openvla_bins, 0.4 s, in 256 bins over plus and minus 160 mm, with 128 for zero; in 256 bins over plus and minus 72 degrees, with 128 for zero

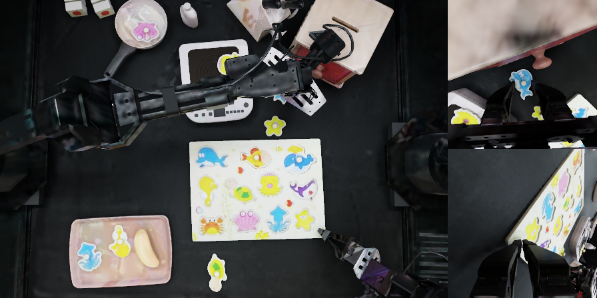R 217 184 647, -64 -35 69, -55 -41 -72, 0. L 148 -144 671, 21 -16 96, 70 71 -3, 33. Camera 677, 2 -7 -100

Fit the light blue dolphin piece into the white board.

128 128 128 128 128 128 0 128 128 128 128 128 128 135
